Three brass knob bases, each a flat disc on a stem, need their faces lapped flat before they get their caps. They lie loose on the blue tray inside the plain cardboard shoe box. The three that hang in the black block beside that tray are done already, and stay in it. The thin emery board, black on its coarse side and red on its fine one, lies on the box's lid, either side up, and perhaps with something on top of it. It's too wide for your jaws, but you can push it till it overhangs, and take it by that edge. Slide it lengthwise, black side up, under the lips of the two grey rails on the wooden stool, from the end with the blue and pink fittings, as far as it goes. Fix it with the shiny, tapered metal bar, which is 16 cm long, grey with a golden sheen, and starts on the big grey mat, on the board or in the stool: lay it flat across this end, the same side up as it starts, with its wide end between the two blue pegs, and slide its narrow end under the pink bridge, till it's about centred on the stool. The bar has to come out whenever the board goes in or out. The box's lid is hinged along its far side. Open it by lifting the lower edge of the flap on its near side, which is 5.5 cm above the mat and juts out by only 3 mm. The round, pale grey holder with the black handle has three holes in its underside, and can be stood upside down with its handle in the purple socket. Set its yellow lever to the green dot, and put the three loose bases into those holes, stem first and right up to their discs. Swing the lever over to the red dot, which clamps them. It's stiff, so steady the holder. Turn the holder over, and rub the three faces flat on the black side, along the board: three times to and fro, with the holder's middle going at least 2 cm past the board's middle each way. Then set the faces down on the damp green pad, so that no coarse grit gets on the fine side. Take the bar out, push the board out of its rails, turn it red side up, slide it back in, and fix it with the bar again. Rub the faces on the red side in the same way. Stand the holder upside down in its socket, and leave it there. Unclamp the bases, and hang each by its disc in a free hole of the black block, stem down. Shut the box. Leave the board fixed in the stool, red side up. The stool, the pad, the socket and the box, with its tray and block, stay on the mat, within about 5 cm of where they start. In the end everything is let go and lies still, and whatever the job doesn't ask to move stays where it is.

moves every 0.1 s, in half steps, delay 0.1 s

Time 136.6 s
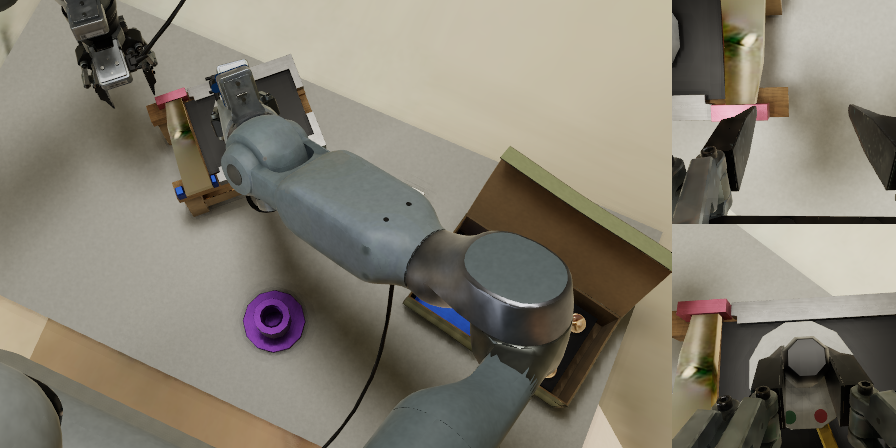C575 R458793377478578558594501535024e539694282 L425794376510595470406499466060e360678343

R559510511
R543510506
R532510502
R509510496
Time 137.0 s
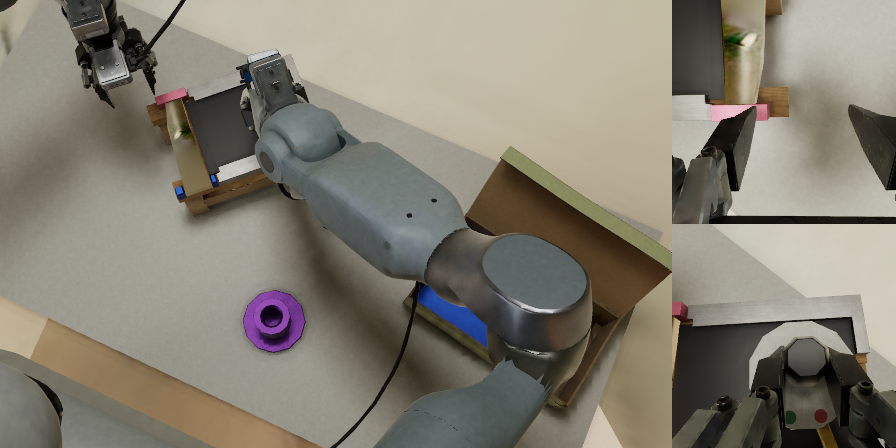C575 R467793380478578558594500535024e542692281 L425794376510595470406499466060e360678343

R495510489
R475510481
R458510474
R438510468
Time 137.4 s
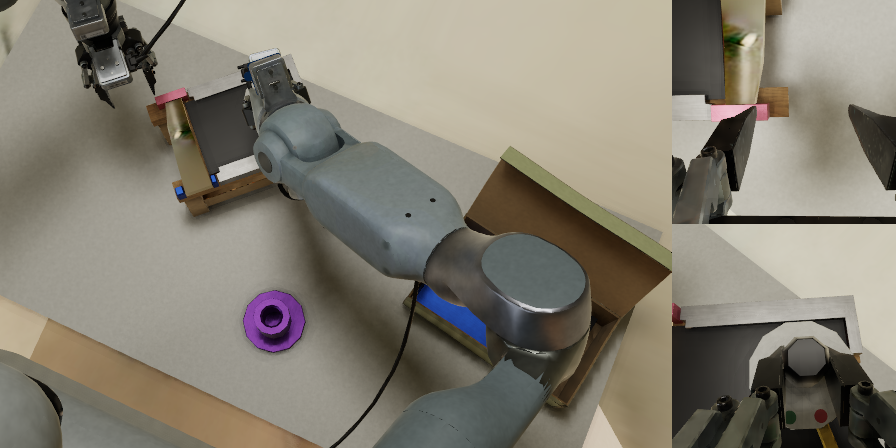C575 R467793380480578559594498534024e542692281 L425794376510595470406499466060e360678343

R429510464495498504490
R431510465495498504490
R439510467
R453510472
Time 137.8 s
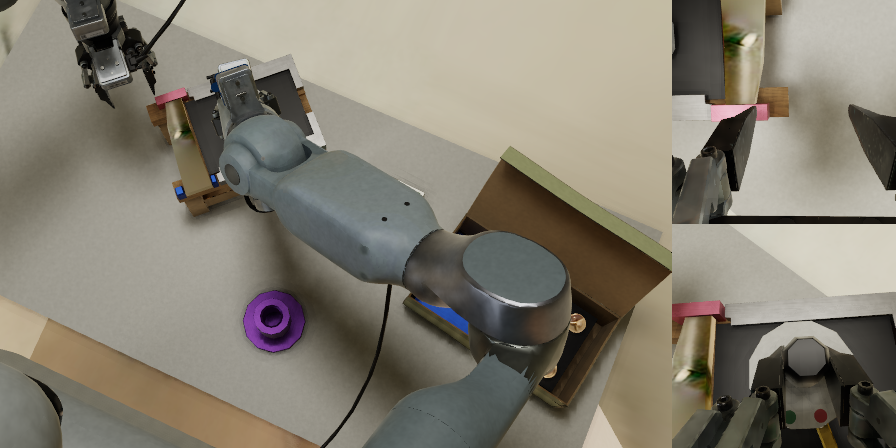C575 R457793377480578559594499534024e538695282 L425794376510595470406499466060e360678343

R464510476
R480510481
R485510483
R488510486
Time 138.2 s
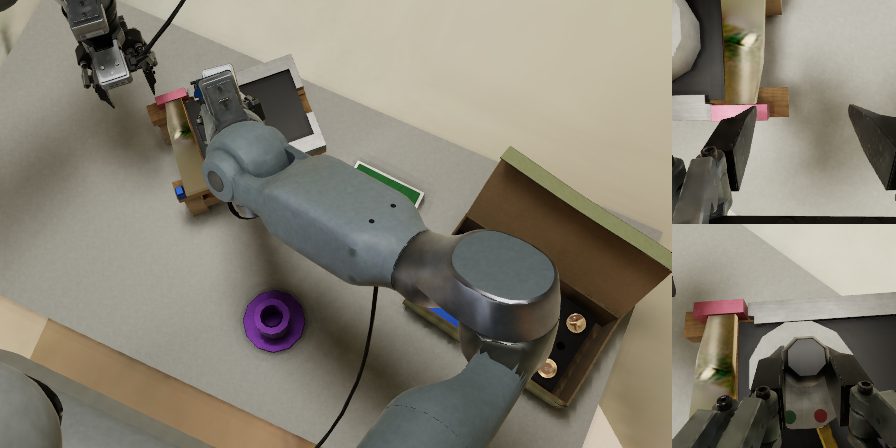C575 R452793375479578558594500534024e536696283 L425794376510595470406499466060e360678343

R488510486
R488510486
R488510486
R488510486
R491508487
R494508487
R494508487
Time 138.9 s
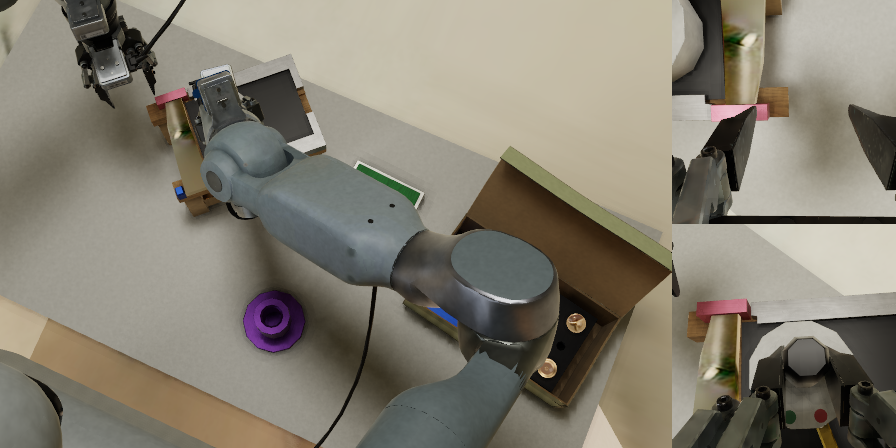C575 R452793375479578558594500534024e536696283 L425794376510595470406499466060e360678343

R495508489
R495508489
R500492491
R503474492
R525442492
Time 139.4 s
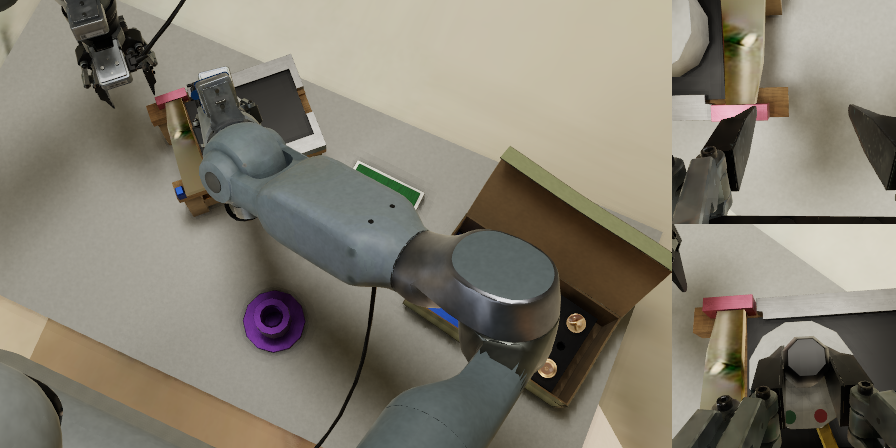C575 R451793373478580556594501535024e538695282 L425794376510595470406499466060e360678343

R545412500
R576420487 L525498479
R596442468504498500490 L552498457
R615472453 L575496439
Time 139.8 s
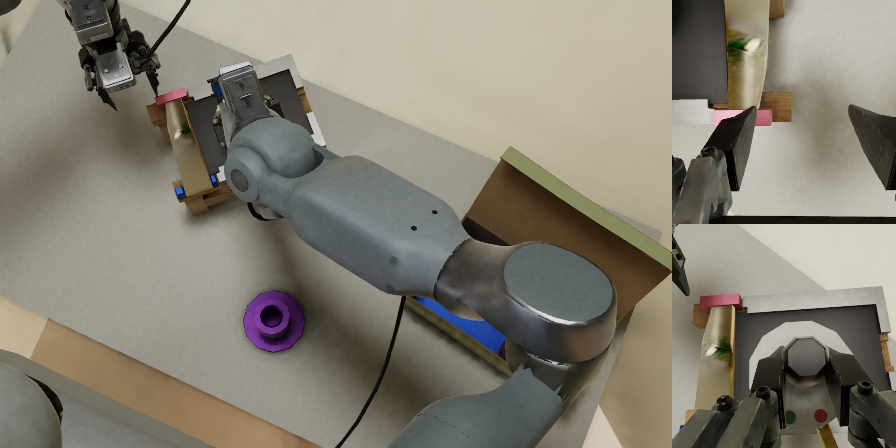C575 R462781368478580556594501535024e548688276 L428794373510595470406499465060e360678343

R616486450 L579496434
R616494450 L558496449
R617494452 L537496466
R605512460504500498490 L515498486
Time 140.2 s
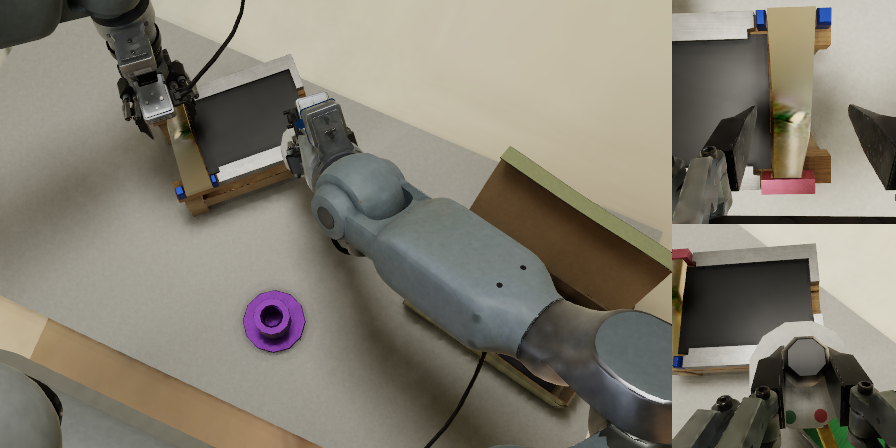C575 R486780357478580556593501536024e563681260 L441794363510595470406499466060e363678344

R590532465 L508498494
R568566471
R559592480
R546612484
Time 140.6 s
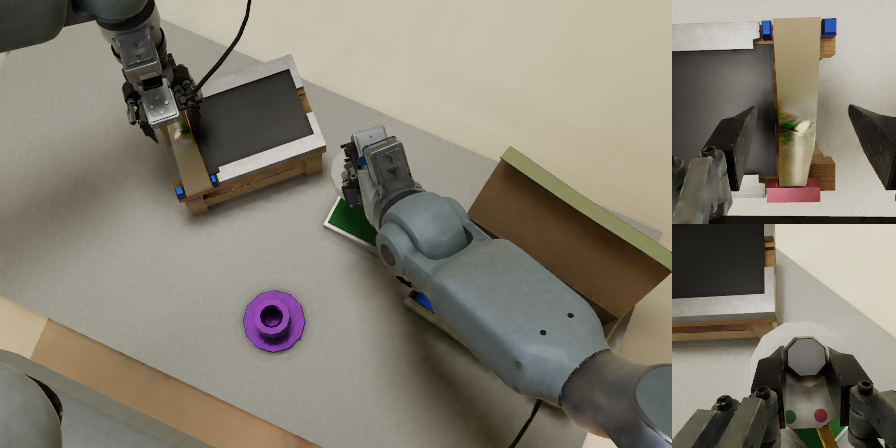C575 R502789350477579557593501536024e568680249 L442793362510595470406499466060e363678344

R537618489e479566497
R524600495e478562500
R516578501
R510544511
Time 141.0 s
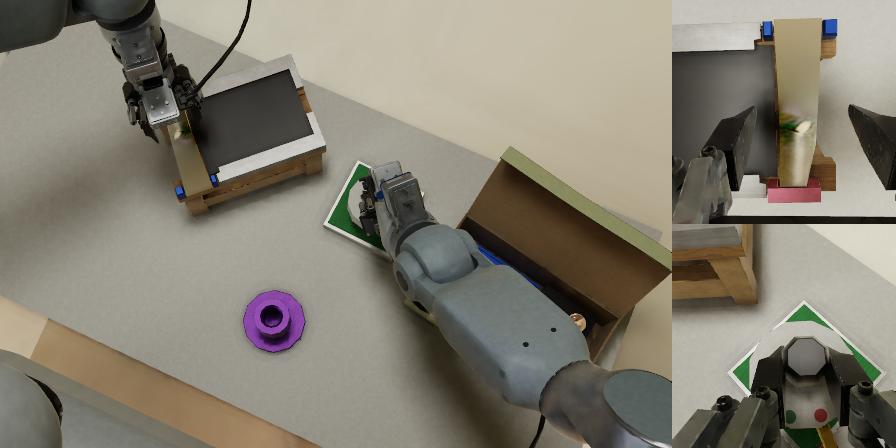C575 R507812346478580556593501536024e565691249 L442793362510595470406499466060e363678344

R506528508
R506514508
R504508507
R504500507
